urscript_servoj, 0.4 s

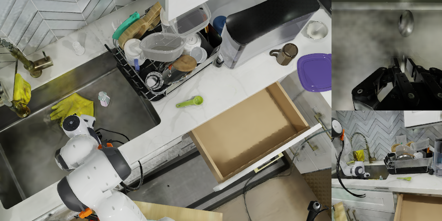R joints 42 35 0 -129 1 159 4, 360 339 22, -8 -6 -100, -61 79 0, 24. Camera 151 -42 1692, 25 4 -97, 15 -99 0
servoj([0.7405, 0.6077, 0.0003, -2.2502, 0.0204, 2.7810, 0.0629])
rq_move(184)

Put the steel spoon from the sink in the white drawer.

servoj([0.7415, 0.6399, 0.0058, -2.2200, 0.0243, 2.7901, 0.0646])
